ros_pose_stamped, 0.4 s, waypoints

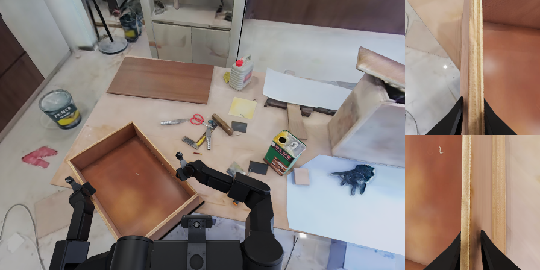R 443 105 130, 15 55 -82, 63 -70 -35, 20. L 361 573 128, 54 27 -79, 65 -74 19, 20. Camera -88 -12 1278, 57 -1 -82, 0 -100 1
right_pose: {position: {x: 0.4426, y: 0.1055, z: 0.1304}, orientation: {x: -0.907, y: -0.300, z: -0.163, w: 0.247}}
right_gripper: {position: 0.0199}
left_pose: {position: {x: 0.3611, y: 0.5730, z: 0.1285}, orientation: {x: -0.876, y: -0.361, z: -0.320, w: 0.025}}
left_gripper: {position: 0.0201}

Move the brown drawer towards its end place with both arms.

right_pose: {position: {x: 0.4476, y: 0.1105, z: 0.1654}, orientation: {x: -0.899, y: -0.305, z: -0.181, w: 0.257}}
right_gripper: {position: 0.0000}
left_pose: {position: {x: 0.3671, y: 0.5770, z: 0.1625}, orientation: {x: -0.869, y: -0.353, z: -0.345, w: 0.029}}
left_gripper: {position: 0.0000}
